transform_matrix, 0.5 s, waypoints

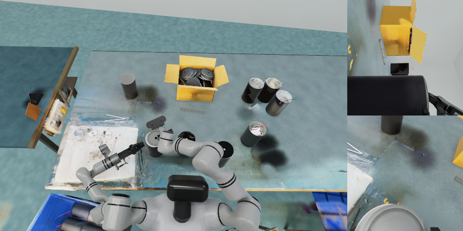R 425 86 179, 53 5 -85, 41 -89 20, 0. L 353 215 170, 55 -84 0, 0 -1 100, 18. Camera -82 45 1189, 53 0 -85, 2 -100 2
right matrix: 0.743 0.408 0.531 0.425 0.451 -0.891 0.053 0.086 0.494 0.200 -0.846 0.179; gripper: 0.000
left matrix: 0.836 -0.005 0.549 0.353 0.549 -0.006 -0.836 0.215 0.007 1.000 -0.003 0.170; gripper: 0.018

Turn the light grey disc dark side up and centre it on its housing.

right matrix: 0.743 0.405 0.533 0.423 0.446 -0.893 0.057 0.092 0.499 0.196 -0.844 0.177
left matrix: 0.836 -0.004 0.549 0.353 0.549 -0.005 -0.836 0.215 0.007 1.000 -0.002 0.170; gripper: 0.019
